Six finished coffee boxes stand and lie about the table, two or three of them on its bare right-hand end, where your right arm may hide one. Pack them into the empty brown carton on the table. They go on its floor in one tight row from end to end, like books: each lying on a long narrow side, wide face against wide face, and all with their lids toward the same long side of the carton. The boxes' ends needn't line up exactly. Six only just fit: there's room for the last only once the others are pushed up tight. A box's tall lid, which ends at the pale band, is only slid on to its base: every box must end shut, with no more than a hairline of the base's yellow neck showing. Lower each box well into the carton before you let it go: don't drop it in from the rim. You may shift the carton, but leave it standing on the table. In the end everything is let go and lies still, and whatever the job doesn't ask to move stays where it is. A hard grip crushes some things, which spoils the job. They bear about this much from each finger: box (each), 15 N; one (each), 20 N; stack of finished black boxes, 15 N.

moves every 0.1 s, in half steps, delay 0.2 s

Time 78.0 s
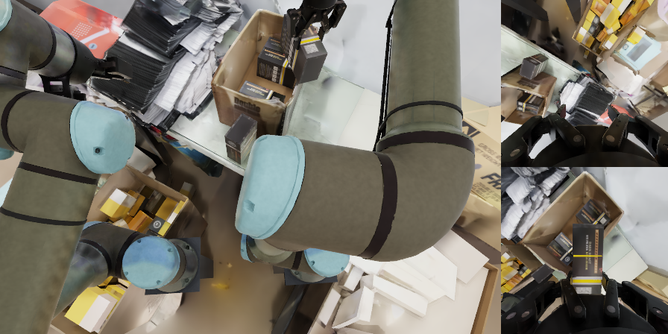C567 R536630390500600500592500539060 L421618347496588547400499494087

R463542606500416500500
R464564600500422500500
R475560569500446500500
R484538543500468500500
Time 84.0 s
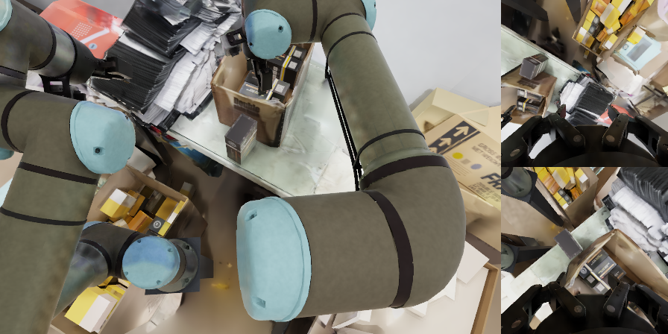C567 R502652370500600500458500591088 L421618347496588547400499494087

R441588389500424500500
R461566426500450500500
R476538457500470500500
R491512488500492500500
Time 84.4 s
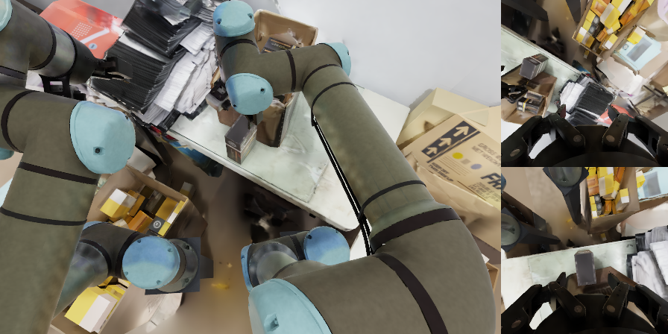C567 R491665349500600500420500560088 L421618347496588547400499494087

R496506492
hold
hold
hold
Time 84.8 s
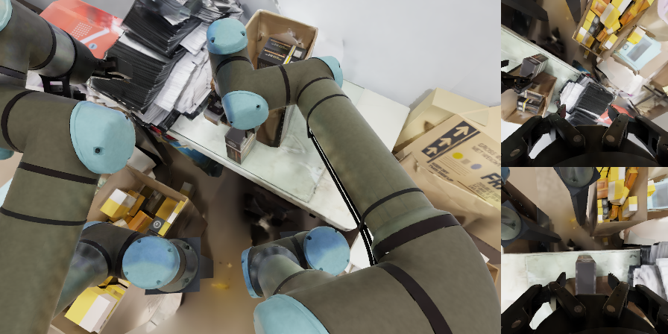C567 R489668346500600500415500553088 L421618347496588547400499494087

R500512498
R498524496500498500500
R498554498
R498576498
R500582500
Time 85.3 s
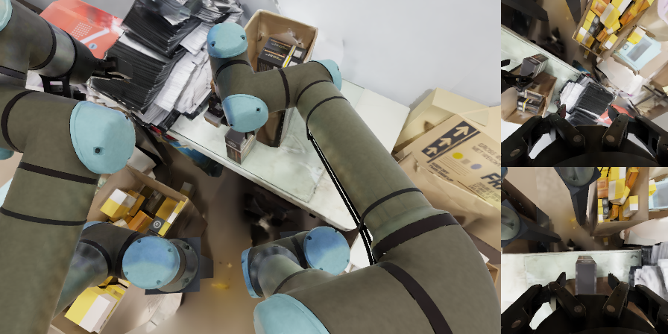C567 R489671345500600500415500553088 L421618347496588547400499494087

R500570500
R500542500
R500522500
R500506500500500500471
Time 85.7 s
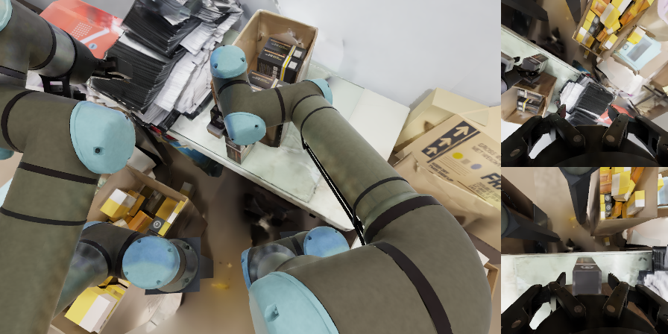C567 R489684345500600500415500552088 L421618347496588547400499494087

R500506500500500500471
R500504500500500500472
R500502500500500500487
hold
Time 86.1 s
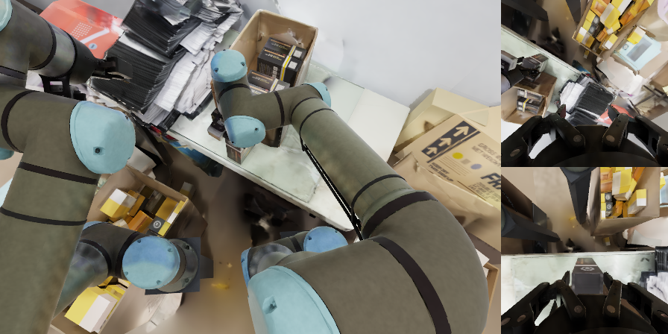C567 R489686345500600500415500552067 L421618347496588547400499494087

hold
R508500496
R514498491
R535496478
R553496470
R566496461
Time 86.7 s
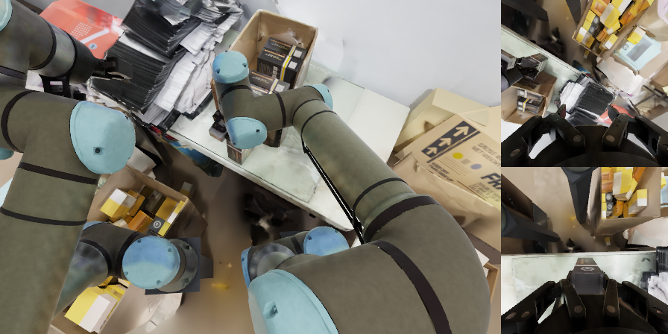C567 R490686344500600500415500552060 L421618347496588547400499494087

R570498461
R570498459
R572498459
R570498459
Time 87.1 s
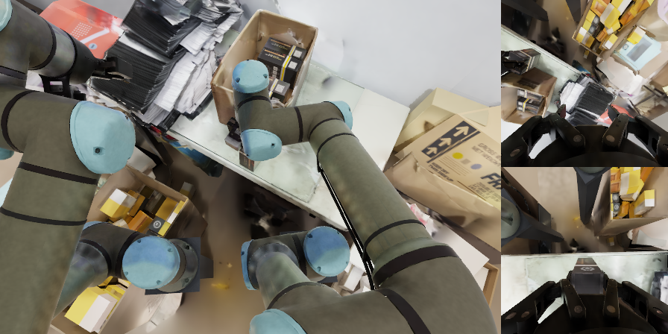C567 R502685337500600500415500552060 L421618347496588547400499494087

R570498459
R570500459
R570500459
R574496465494500502500
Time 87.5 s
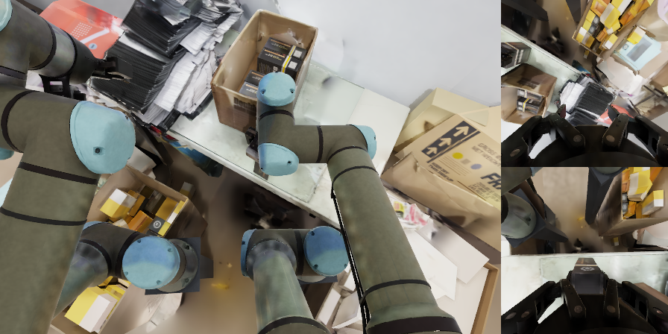C567 R515685330500600500415500552060 L421618347496588547400499494087

R577490469490500506500
R586482490475500517500
R593474510463500524500
R584472540449500530500
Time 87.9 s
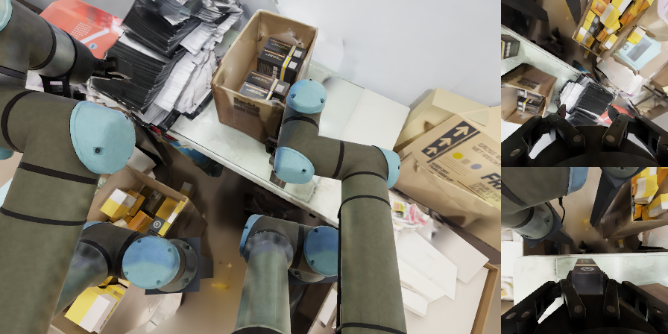C567 R528685323497600495415500552060 L421618347496588547400499494087

R569476555445500532500
R555488572445500534500
R551496576449500532500
R548508578467500522500
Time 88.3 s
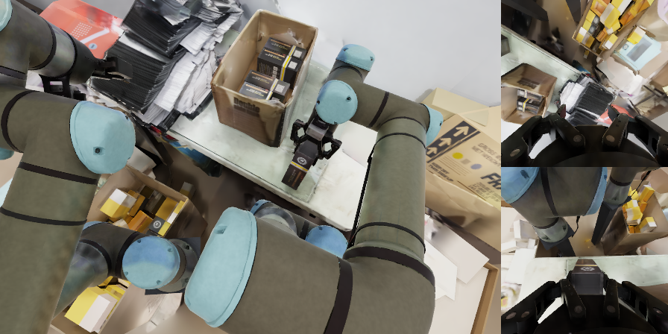C567 R543680330479591465415500552060 L421618347496588547400499494087

R548516578481500513500
R548532578508500496500
R548542578527500485500
R545554574547500472500
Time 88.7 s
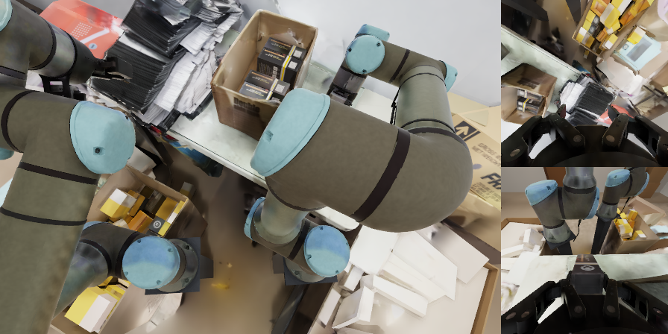C567 R551682344468579448414500552060 L421618347496588547400499494087

R543558570551502468500
R539564562553502466500
R534564555553500468500
R524554539543498474500
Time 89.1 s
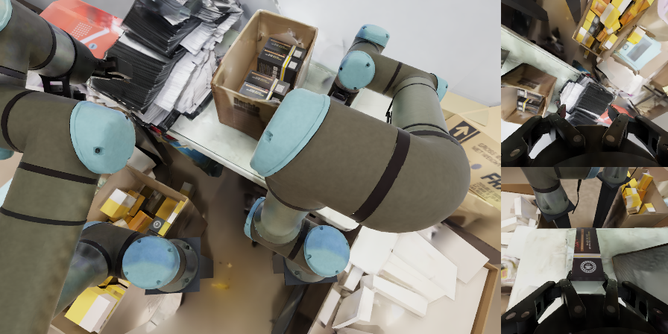C567 R560692358483594472415500552060 L421618347496588547400499494087

R517540529533500480500
R509520516518500489500
R504508508510500494500
R500500502504500498528
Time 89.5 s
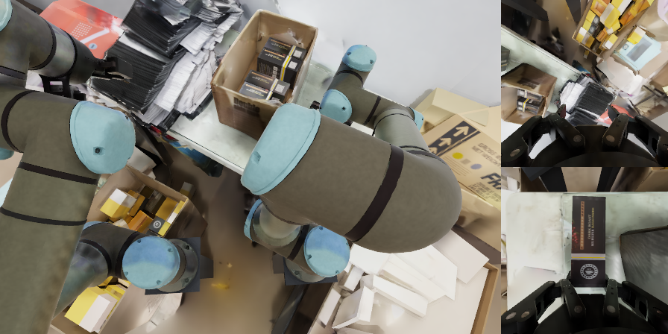C567 R564701365498600497415500552060 L421618347496588547400499494087

R500500500502500500528
R500500500500500500528
R502498500500500500516
hold
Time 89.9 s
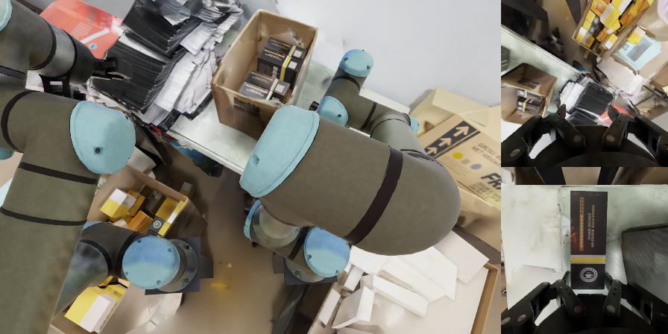C567 R564702365500600500415500552078 L421618347496588547400499494087

hold
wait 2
R496494492
R489486484
R476480463
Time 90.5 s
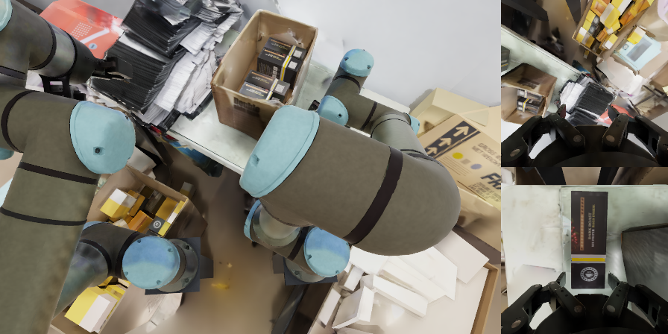C567 R564702365500600500415500552088 L421618347496588547400499494087

R468478449
R470484453
R479492469
R489500486500500500471
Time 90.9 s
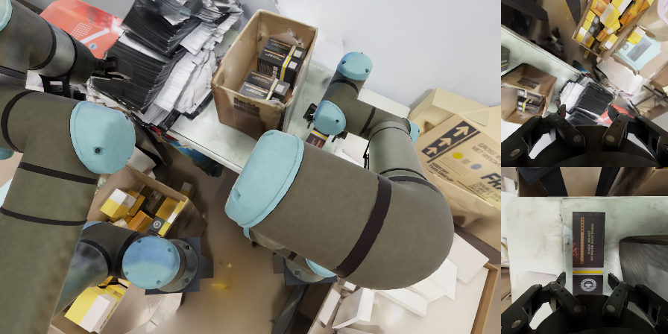C567 R561698358500600500415500552088 L421618347496588547400499494087

R494502494500500500471
R498502500500500500472
R498500500500500500487
hold
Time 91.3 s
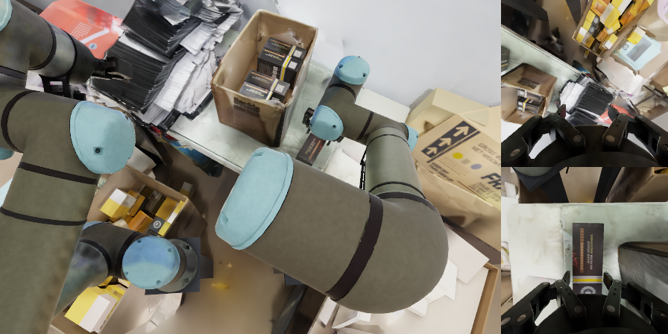C567 R559698356500600500415500552066 L421618347496588547400499494087

hold
R500486500
R500472500
R500422502
R502384502
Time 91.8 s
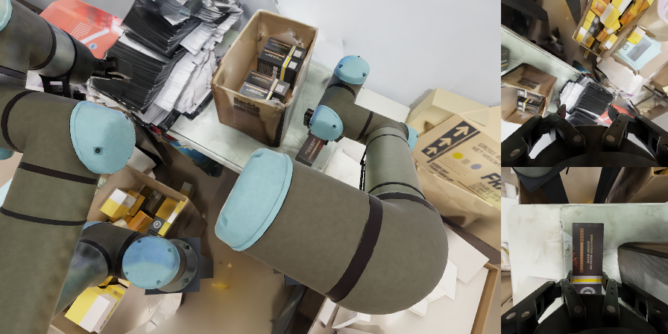C567 R558697356500600500415500552060 L421618347496588547400499494087

R502348502
R502346502
R500342502
R500342502
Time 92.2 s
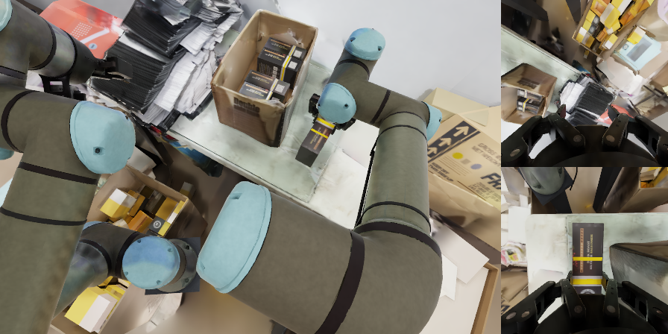C567 R558676356500600500415500552060 L421618347496588547400499494087

R496342508500504500500
R493342516500510502500
R474354549502532504500
R459366578504552504500
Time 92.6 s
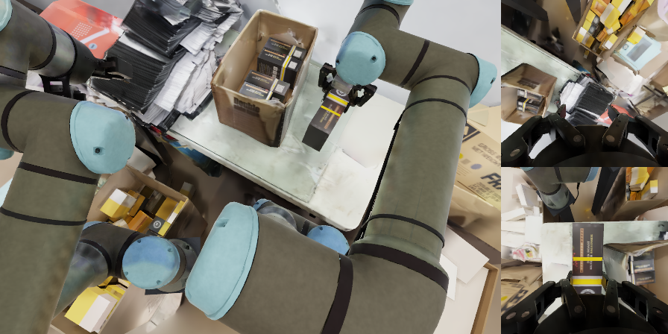C567 R558647357500600500416500554060 L421618347496588547400499494087

R441404613506576506500
R434434627508586506500
R426474637510592506500
R426490639510592504500
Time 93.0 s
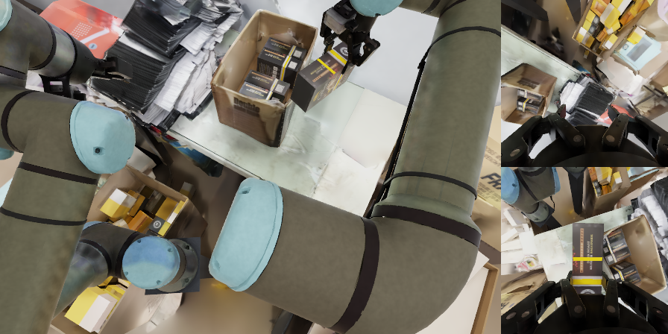C567 R550625372497600503440496580060 L421618347496588547400499494087

R428524637510592504500
R432546635512590501500
R436578625510584500500
R439590617510580498500
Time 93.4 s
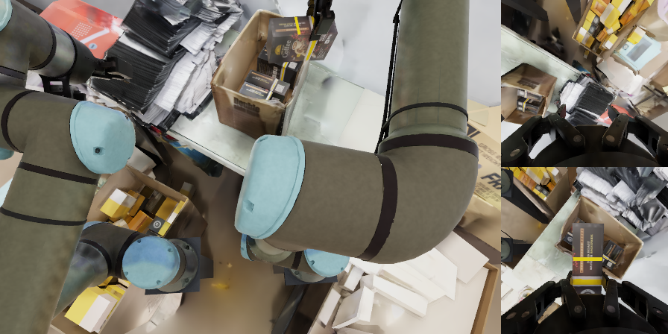C567 R537625397499599511494489599060 L421618347496588547400499494087

R458572582506556498500
R474544551504534498500
R493514520502512500500
R496506508
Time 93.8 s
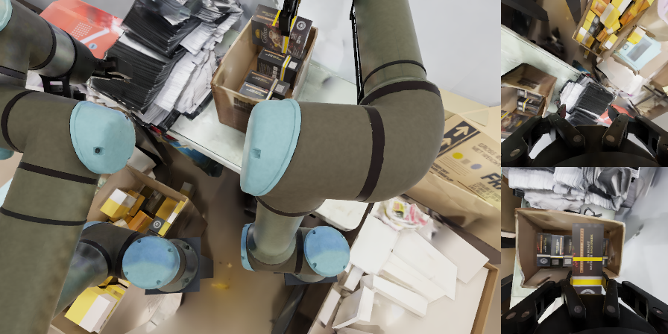C567 R527639415506599515537484591060 L421618347496588547400499494087

hold
hold
hold
hold
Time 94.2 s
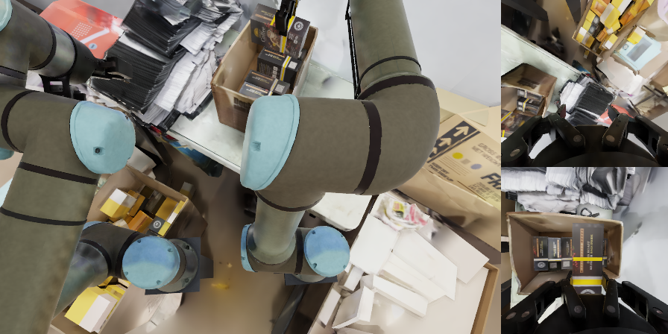C567 R526640417507599516540483590060 L421618347496588547400499494087

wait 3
R502510500
R502520500
R502550502
R500572502
R500590502
R500592500
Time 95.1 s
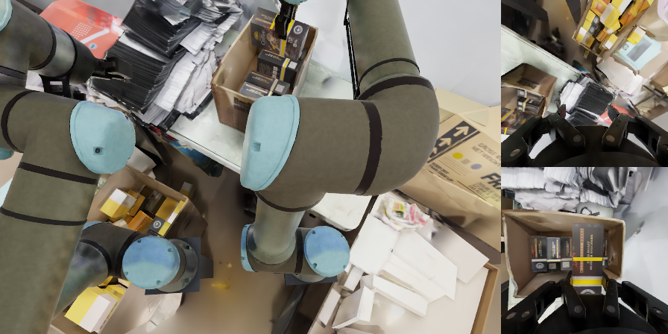C567 R527646417507598516540483590060 L421618347496588547400499494087

R500590500
R500590500
R502574502
R502558502
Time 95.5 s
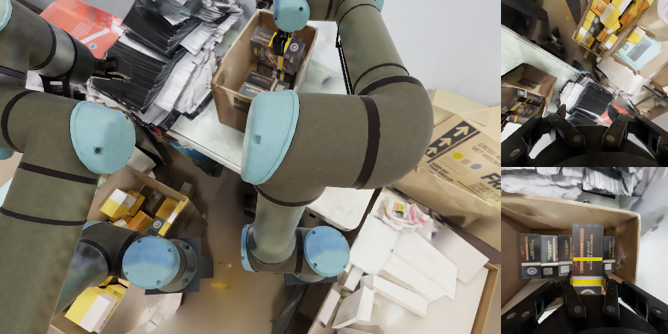C567 R527662417507598516540483590060 L421618347496588547400499494087

R502534502
R500520500
R498508496
R496506490
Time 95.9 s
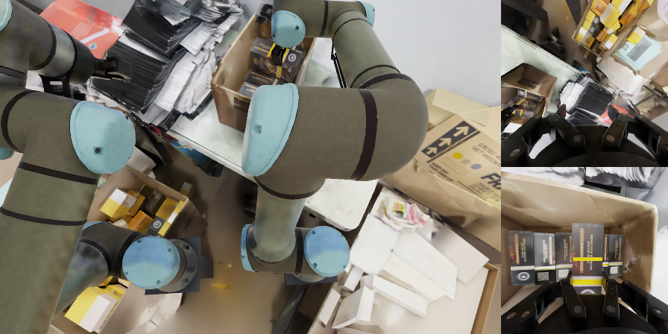C567 R527671417507598516540483590060 L421618347496588547400499494087

R496504490498498500500
R496500494
R500500502492498502500
R502502508486500505500
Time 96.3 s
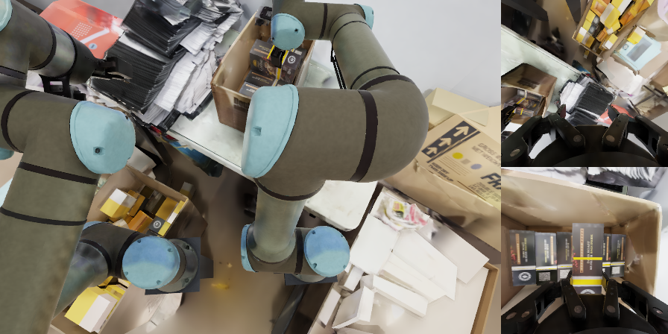C567 R526672416507599516541483590060 L421618347496588547400499494087

R505506514478500509500
R507508516476500511500
R507508514482500509500
R504510510488500505500
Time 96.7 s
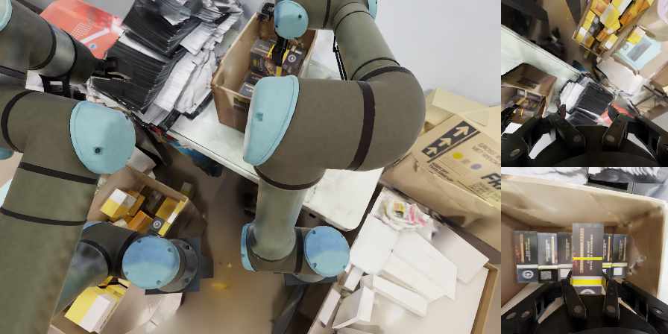C567 R527672417503600507540493591060 L421618347496588547400499494087

R502508504
R502504502
hold
hold
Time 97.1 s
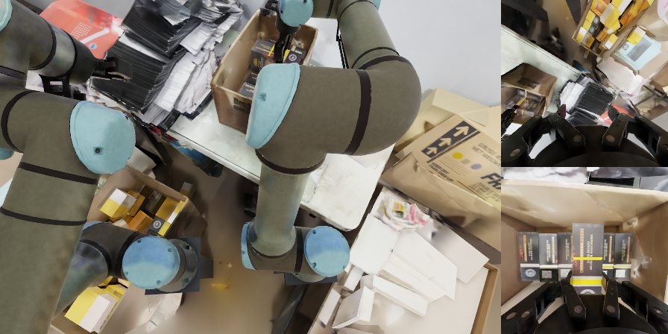C567 R527673419500600500541500591060 L421618347496588547400499494087

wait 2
R500508502
R500514502
R500536502
R500552500
R500566500
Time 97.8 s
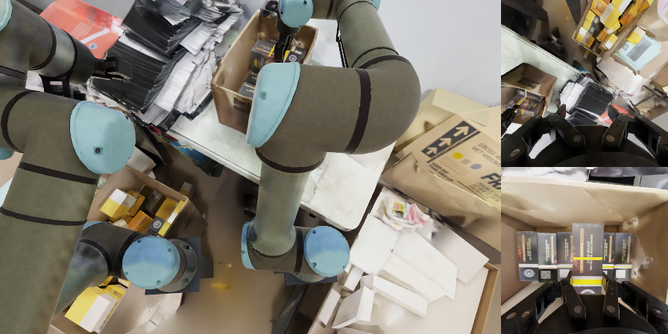C567 R528675419500600500540500591060 L421618347496588547400499494087

R500566500
R500560500
R500552500
R500532500
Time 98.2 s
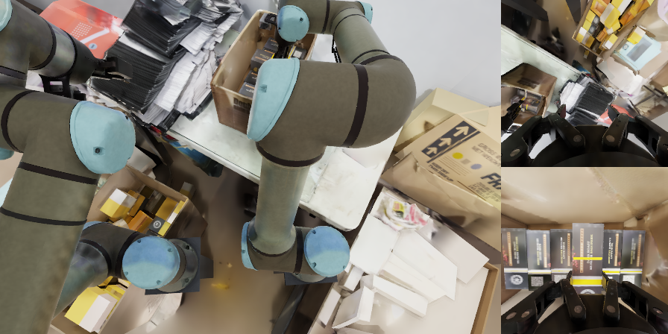C567 R528686419500600500540500591060 L421618347496588547400499494087

R500516500
R500504500500500500508
R500504500500500500508
R500504500500500500508
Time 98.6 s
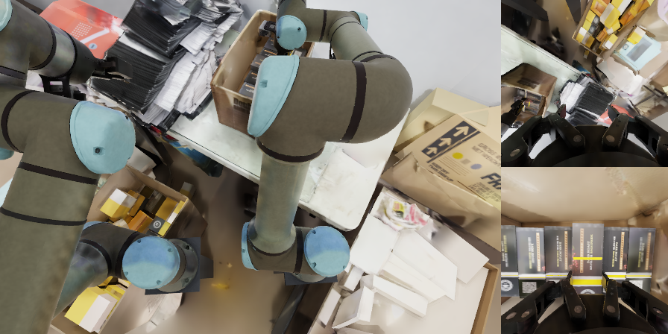C567 R528691419500600500540500591060 L421618347496588547400499494087

hold
hold
hold
hold
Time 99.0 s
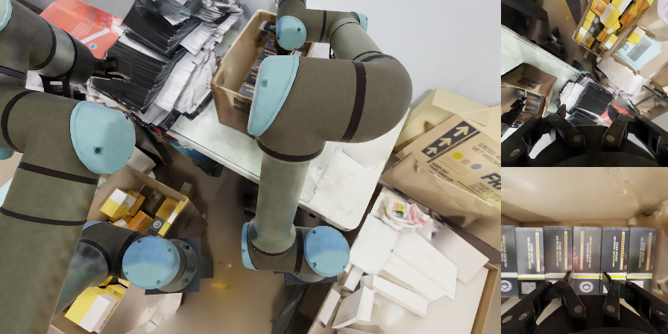C567 R528691419500600499540500591068 L421618347496588547400499494087

R500492500
R500486500
R489478513502500504500
R477476529506500508500
R451482558509500516486
R431494577509500522486
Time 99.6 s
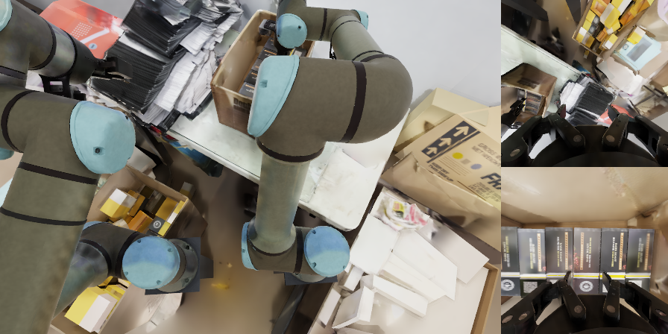C567 R527689420499600500541501591068 L421618347496588547400499494087

R418498592511500528487
R418498592513500527500
R426498583511500524500
R431498575511500522500
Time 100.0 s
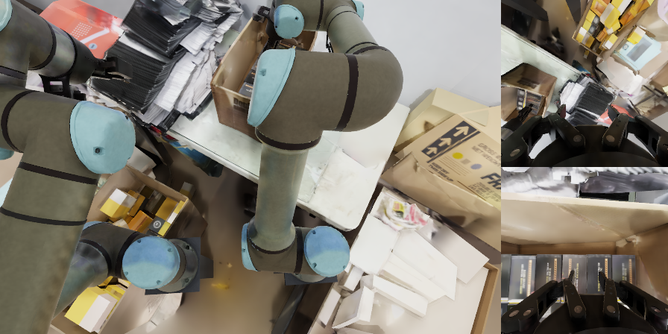C567 R515688434485599506541501591054 L421618347496588547400499494087

R456506548507500514500
R475516525504500508500
R494530506
R496538502
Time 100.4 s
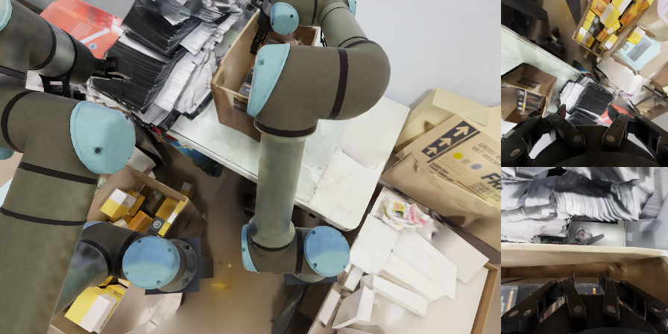C567 R505689446473596512541500591054 L421618347496588547400499494087

R500530498
R504514498
R514502493
R524500491
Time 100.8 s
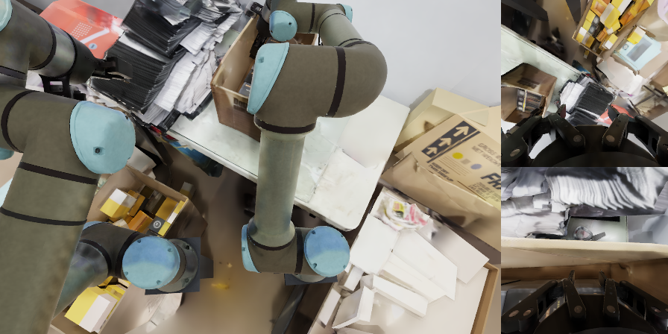C567 R504694446473595512541500591054 L421618347496588547400499494087

R522496491
R514494495
R504494498
R502494500
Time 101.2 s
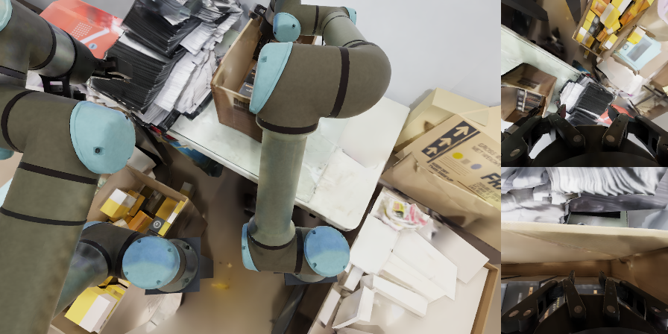C567 R508695445473595512541500591054 L421618347496588547400499494087

R486494507
R473496513
R464496494
R467502467
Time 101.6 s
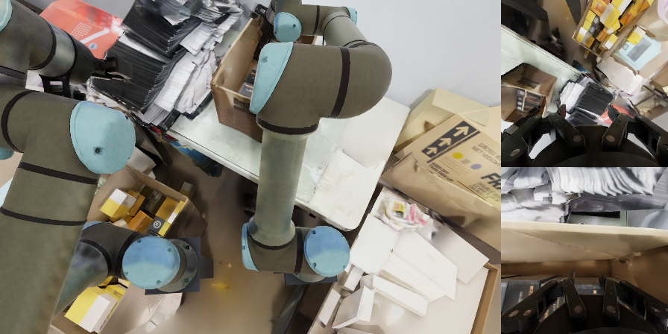C567 R507694445473595512541500591054 L421618347496588547400499494087

R460500422
R451496396
R444496374
R444496374
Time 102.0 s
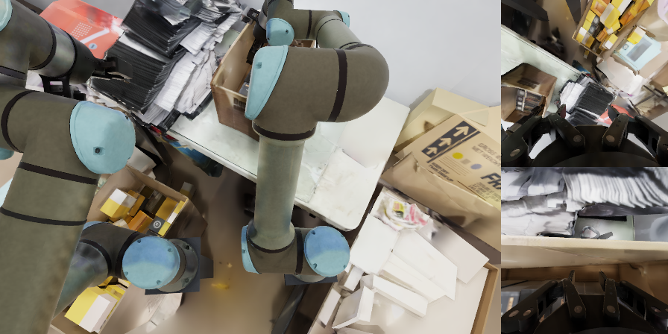C567 R500695437473595512541500591054 L421618347496588547400499494087

R444496376
R444496378
R460496412
R473498443
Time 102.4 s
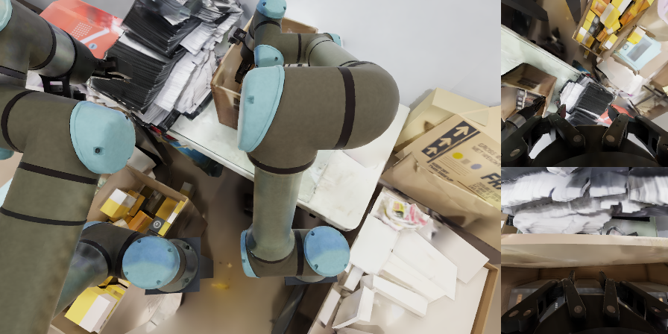C567 R490694414473595512541500591054 L421618347496588547400499494087

R499498476
R511498483
R520498491
R518498491
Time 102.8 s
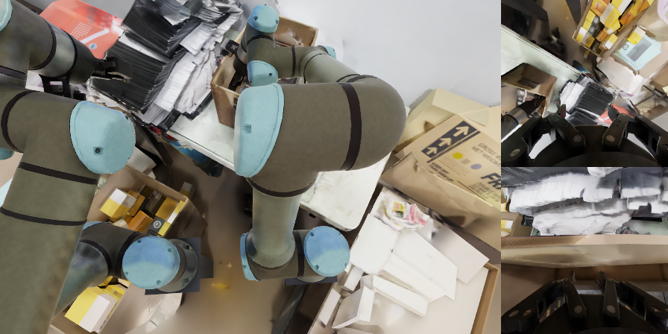C567 R487694404473595512541500591054 L421618347496588547400499494087

R510498496
R506498498
R498498502
R496498502
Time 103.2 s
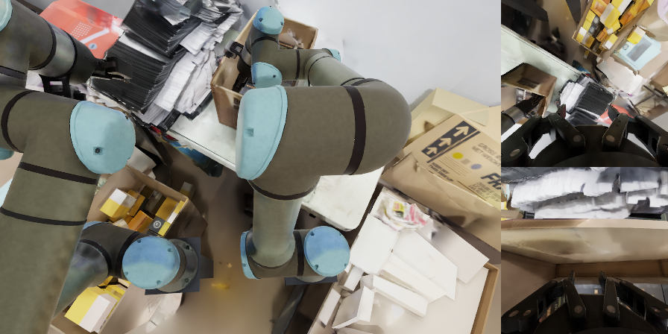C567 R489694403473595512541500591054 L421618347496588547400499494087

R494498502
R492500502
R494500502
R496500502
hold
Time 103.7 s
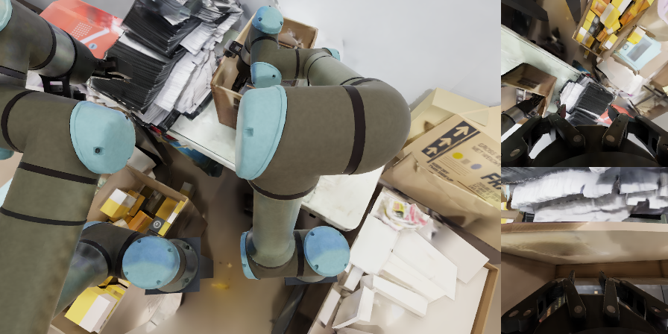C567 R489694403473595512541500591054 L421618347496588547400499494087

hold
R512486503498500496500
R524474507498500494500
R563434519493500484500
R593404528491500478500
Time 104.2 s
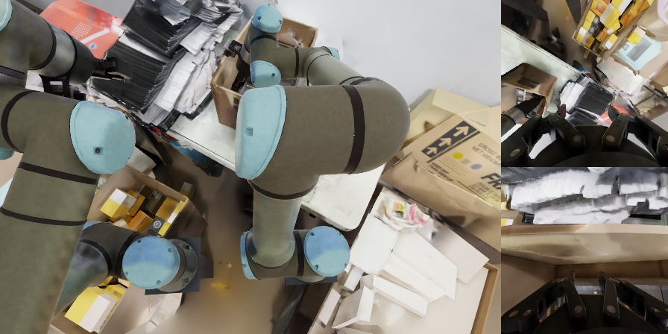C567 R489693404474596511541500591054 L421618347496588547400499494087

R616380535489500474500
R616382533489500474500
R610380531491500476534
R603380529491500476534
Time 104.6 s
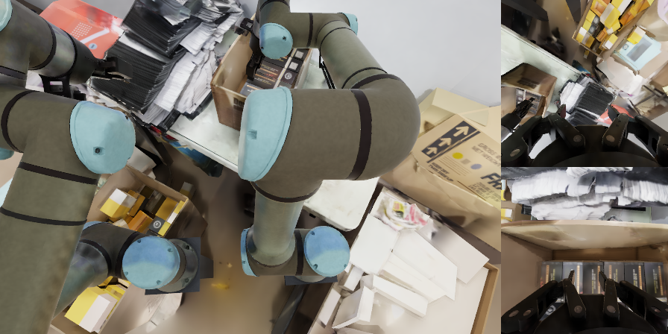C567 R506677408487599505541501591054 L421618347496588547400499494087

R569414519493500484534
R539444512496500490521
R512480501498500498508
R506490502
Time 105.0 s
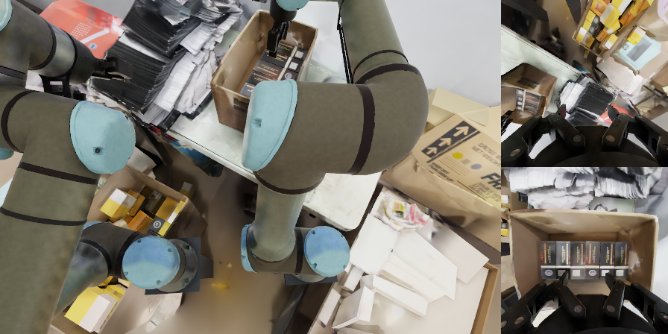C567 R521658413499600500541500591084 L421618347496588547400499494087

hold
hold
hold
hold
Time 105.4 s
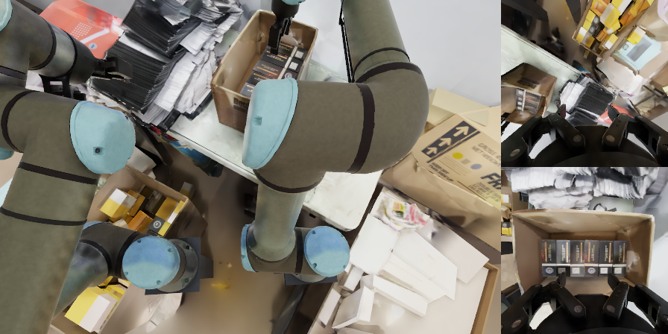C567 R522656413500600500540500591088 L421618347496588547400499494087

hold
hold
hold
hold
